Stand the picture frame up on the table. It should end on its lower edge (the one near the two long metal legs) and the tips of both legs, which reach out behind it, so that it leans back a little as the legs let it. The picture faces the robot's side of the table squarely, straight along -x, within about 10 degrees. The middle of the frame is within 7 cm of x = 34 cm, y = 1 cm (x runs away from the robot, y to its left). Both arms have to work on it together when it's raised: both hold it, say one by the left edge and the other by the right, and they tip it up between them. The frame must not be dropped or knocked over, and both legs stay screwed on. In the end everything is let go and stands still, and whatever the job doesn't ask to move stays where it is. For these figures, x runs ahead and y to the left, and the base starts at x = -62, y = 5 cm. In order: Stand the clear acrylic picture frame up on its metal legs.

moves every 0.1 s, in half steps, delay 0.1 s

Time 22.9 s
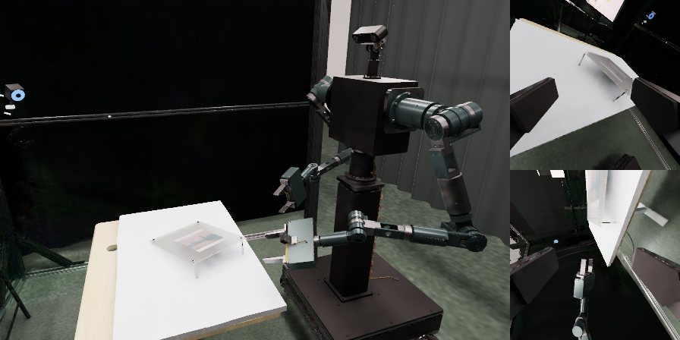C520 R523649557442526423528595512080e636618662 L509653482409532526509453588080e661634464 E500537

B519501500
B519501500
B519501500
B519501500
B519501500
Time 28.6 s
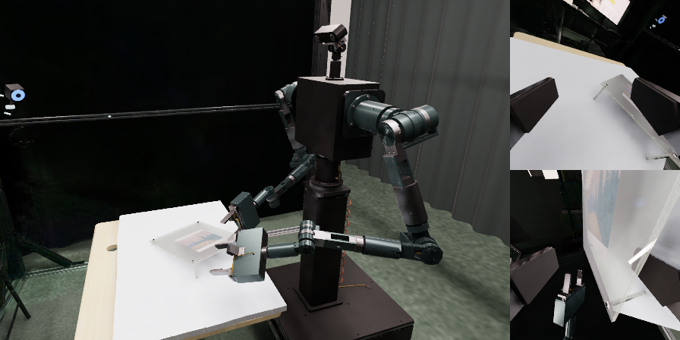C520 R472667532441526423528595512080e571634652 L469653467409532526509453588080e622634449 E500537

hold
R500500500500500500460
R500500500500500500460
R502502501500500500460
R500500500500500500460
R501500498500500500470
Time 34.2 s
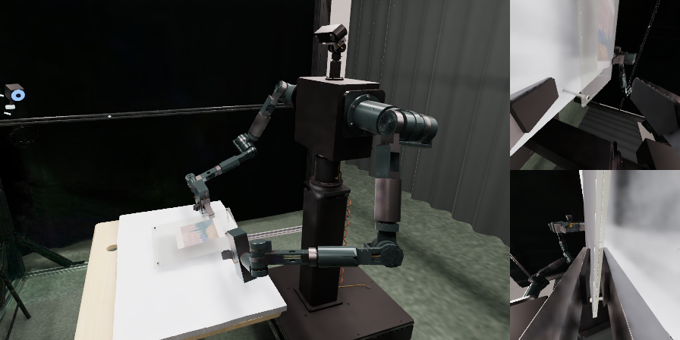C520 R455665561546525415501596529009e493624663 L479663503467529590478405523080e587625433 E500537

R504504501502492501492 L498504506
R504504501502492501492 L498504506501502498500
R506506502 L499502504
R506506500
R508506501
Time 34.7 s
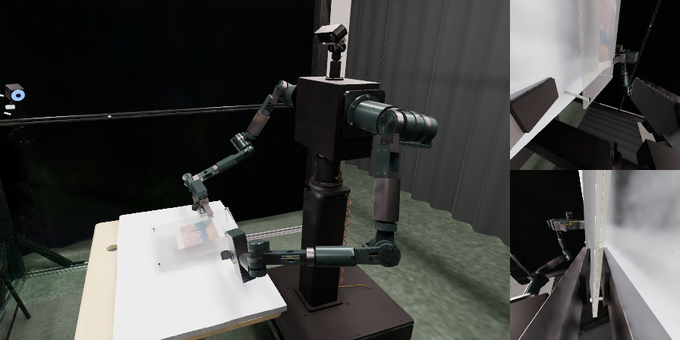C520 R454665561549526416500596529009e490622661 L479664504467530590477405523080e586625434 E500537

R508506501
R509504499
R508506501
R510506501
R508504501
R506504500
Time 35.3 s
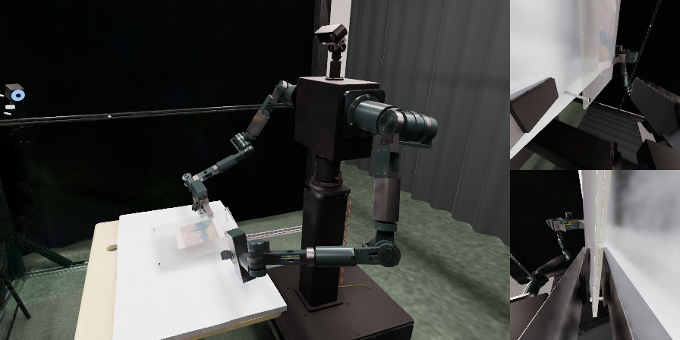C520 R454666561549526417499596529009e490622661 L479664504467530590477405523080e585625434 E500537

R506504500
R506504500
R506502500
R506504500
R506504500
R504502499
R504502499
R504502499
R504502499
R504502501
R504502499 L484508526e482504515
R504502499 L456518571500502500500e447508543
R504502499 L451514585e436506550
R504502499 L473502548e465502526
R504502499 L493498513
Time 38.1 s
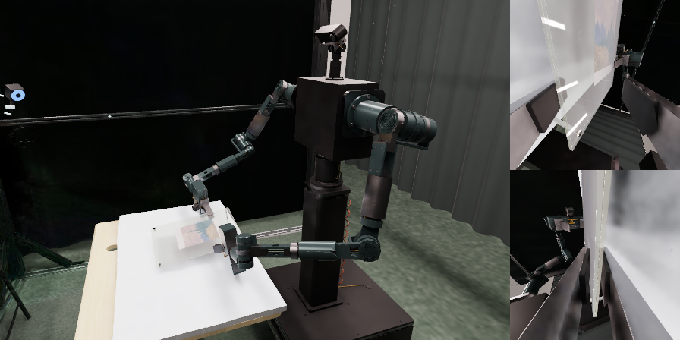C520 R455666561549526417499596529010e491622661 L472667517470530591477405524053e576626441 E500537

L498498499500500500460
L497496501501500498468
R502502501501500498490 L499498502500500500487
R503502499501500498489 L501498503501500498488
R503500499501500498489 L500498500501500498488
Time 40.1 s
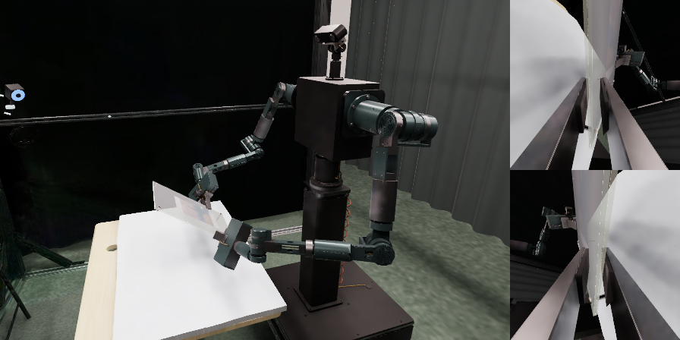C520 R450658560526532409434575507013e503629673 L467659513450524583543423548011e587631444 E500537

R495500496494502517490 L497498503493502519490
R495502496495502515490 L497502503494502517490
R491502495493502521490 L496502501492502523490
R493500495492502518490 L497502503495502520490
R494500498492502516490 L499502504495502520490
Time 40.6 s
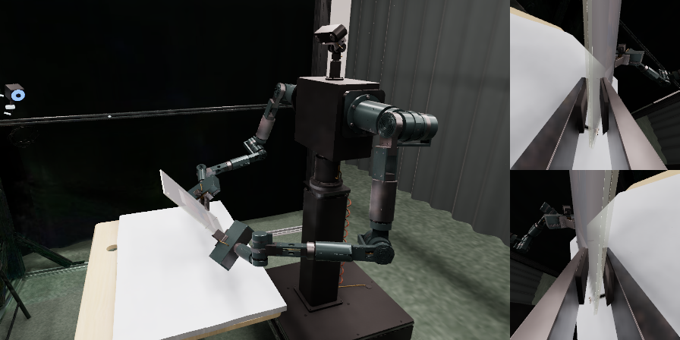C520 R448659560518530406419559503013e507631673 L465659513446520582559439553011e588633448 E500537

R494502498492502516490 L497502503493502519490
R493502495492502516490 L497504503494502517490
R495502496496502511490 L499504504496502511490
R497502497496500511490 L501504504495502513490
R497502497493500514490 L501504504496502518490
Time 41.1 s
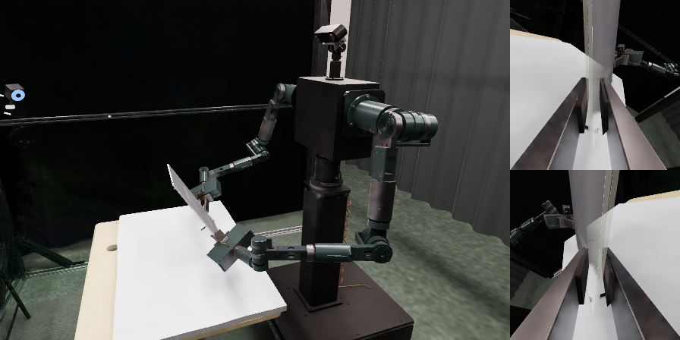C520 R447660559513527405410544500013e511633673 L464659512444515582569454556011e588634452 E500537

R494502498492502516490 L499504504495502520490
R495502496494502511490 L499504504495502513490
R497502497494502513490 L501504504495502513490
R497502497492502518490 L501504504493502519490
R494502498493502519490 L501506504493502521490
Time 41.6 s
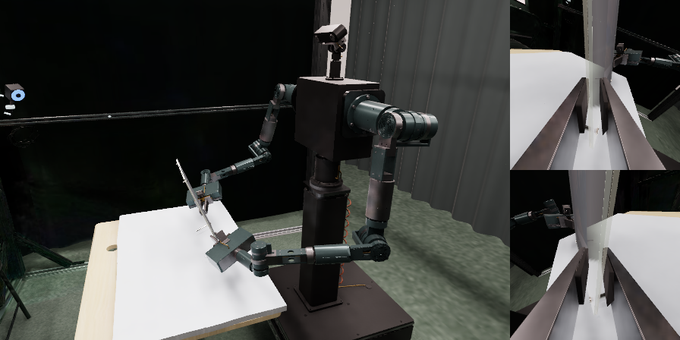C520 R446661559509523403404530498013e513634671 L463660512443511581575468557011e588635455 E500537

R496502499497502509490 L501504504498502512490
R499502497494502511490 L501504504498502512490
R499502497492502516490 L502504505493502519490
R498502499495502509490 L502502505497500509490
L502502505
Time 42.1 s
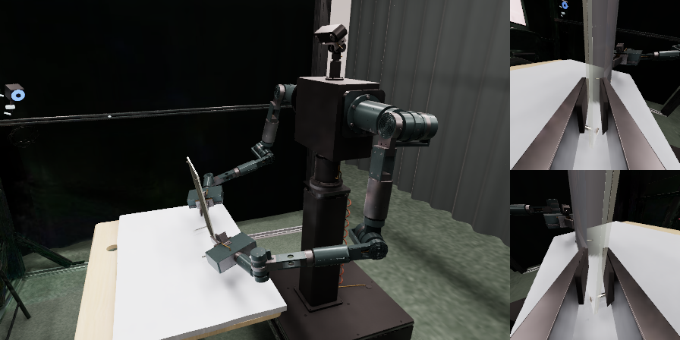C520 R446662559505519402401515498013e517636670 L463662512442507581579483558011e588636458 E500537

L502500505
L502500505
L502500505
L502500505
L502500505
L502500505
L501500504
L500500506
L502500505
L502500505
L502500505
R499500497501500498508 L502504505503502499508
R499502497 L502508505
R496504499 L502508505504502501500
R498502499501500496508 L501510503
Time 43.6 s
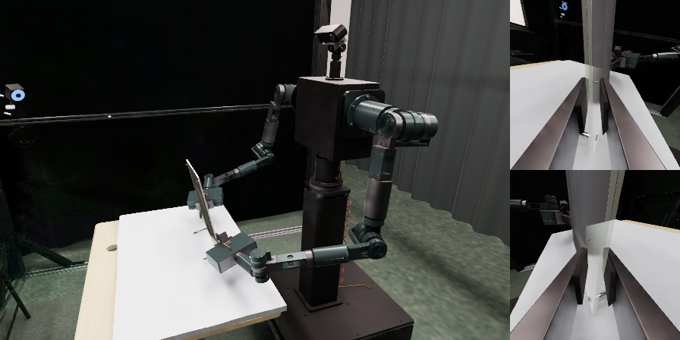C520 R446665559504520402401513498015e517636670 L463662513443505582580482557011e587636459 E500537

L501508503
R498500499 L501506503502500501500
L502508501
R498500499 L504510501
R498502499501500496500 L503510503
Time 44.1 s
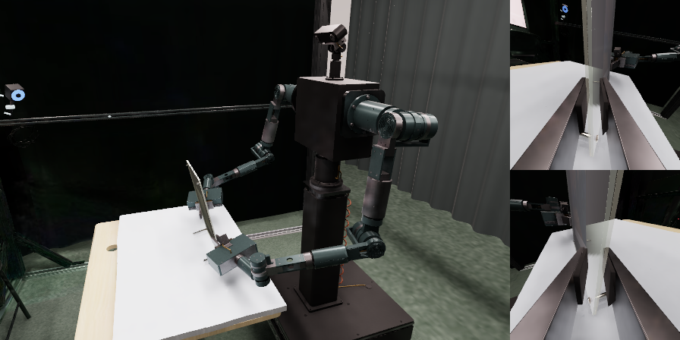C520 R446665559505521402401513498015e517635670 L463663513442504582580481557011e587636460 E500537

L501506503
R498500499 L501506503
R501502498 L503508503
R501504498 L503510503
L501508503
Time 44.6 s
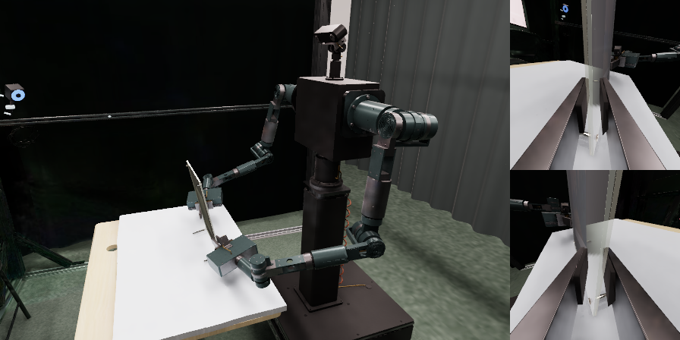C520 R446665559506521402401513497015e516635669 L464664513442503581580481557011e587636460 E500537

R500502500 L503506503
R500504500 L503508503
R500504500 L503510503
L503508503
L503504503
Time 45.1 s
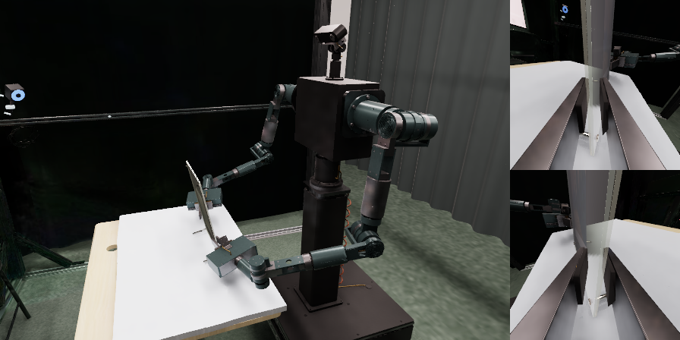C520 R445665558506521402401513497015e516635669 L463664513442503582580481557011e586636461 E500537

L503504503
L503504503
L501504503
L501504504
L503504503
L503504503
L503504503
L503504503
L503504503
L501504503
L501504503
L503504503
R498500499501502498522 L503504503499500502526
R498500499501502498522 L503504503500500500526
R500498500499500496506 L501504503500500500509
hold
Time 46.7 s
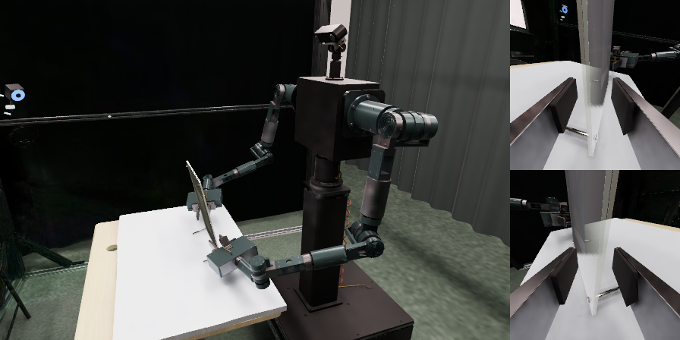C520 R445666558505521402401513498037e516635669 L464665514442503582580482557037e586636461 E500537

hold
hold
R496500511500500500540 L506500489500500500540
R492498523500500500540 L510498478500500500540
R491498526500500500523 L511498474500500500523
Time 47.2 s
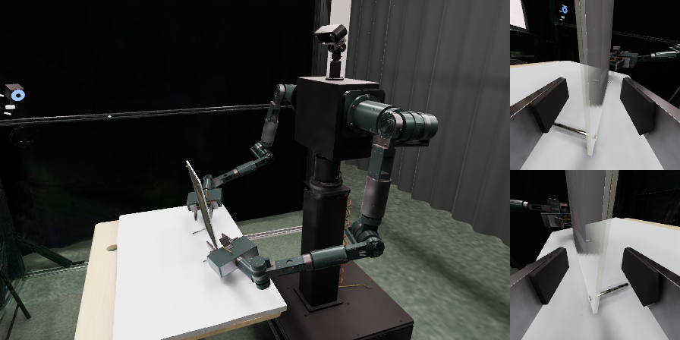C520 R445666560505521402401514498077e516635670 L465665512442502582580482557077e587636461 E500537

R493498527 L511498474
R493496527 L513498475
R493496527 L513496475
R493494527 L512494477
R496494524 L511494481
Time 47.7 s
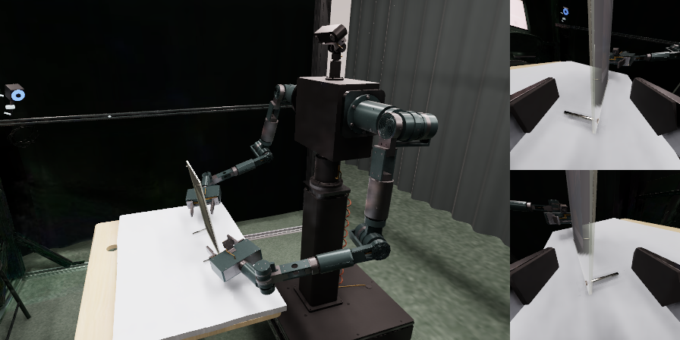C520 R443665566505521402401514498080e515635673 L467664506442502582580482557079e590636458 E500537

R495494521 L510494482
R496494518 L508494484
R496488518 L510490484
R497484520 L510484482
R497482522 L512482483
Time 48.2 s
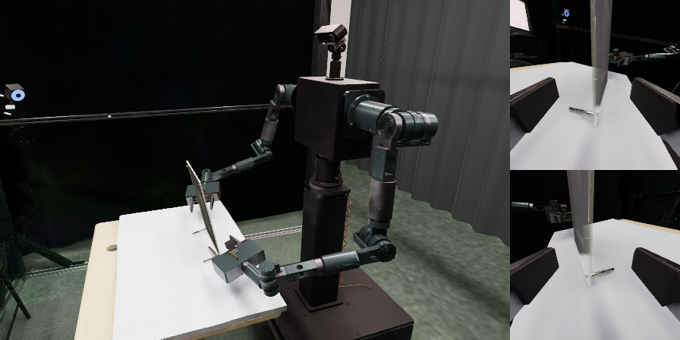C520 R442662572505521402401514498080e515634678 L470661501442502582580482557079e593636455 E500537

R499480516 L509480486
R498476512 L508476490
R499474510 L507476492
R500486506 L503486497
hold
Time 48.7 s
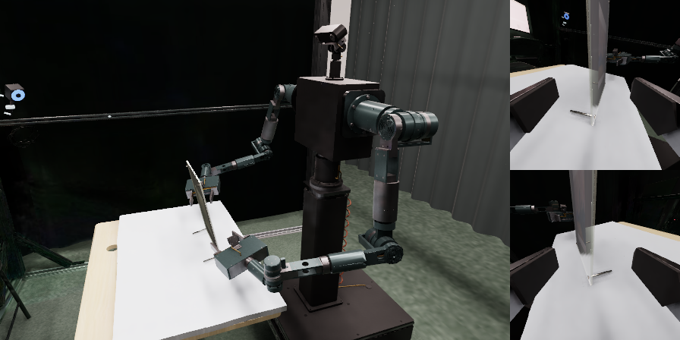C520 R441656575505521402401514498080e515633681 L472655499443502582580482557079e596635452 E500537

hold
hold
hold
hold
hold
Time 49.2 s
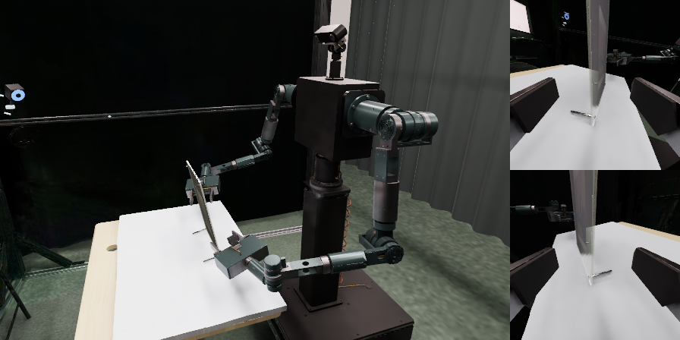C520 R442656575505521402401514498080e515633681 L472655499443502582580482557079e596635452 E500537

hold
hold
hold
hold
hold
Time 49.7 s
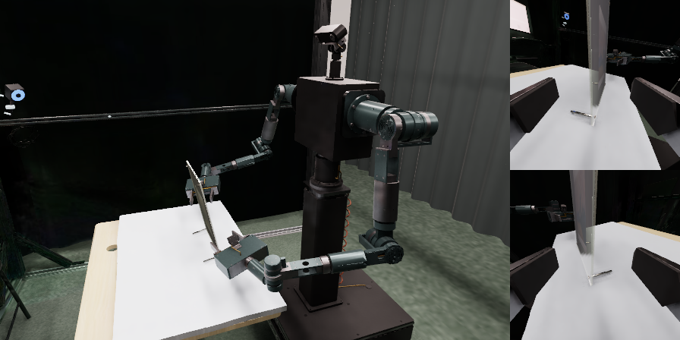C520 R442656575505521402401514498080e515633681 L472655499443502582580482557079e596635452 E500537

hold
hold
hold
hold
hold
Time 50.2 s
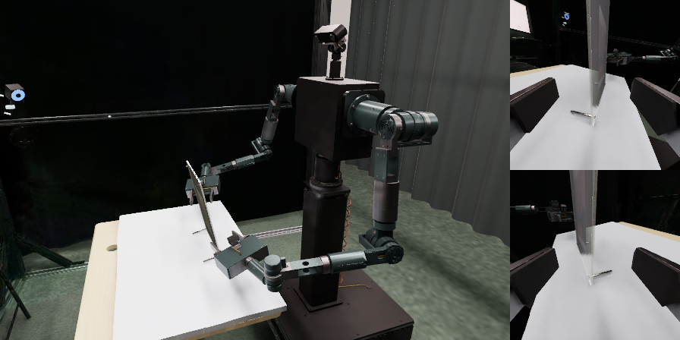C520 R442656575505521402401514498080e515633681 L472655499443502582580482557079e596635452 E500537

done
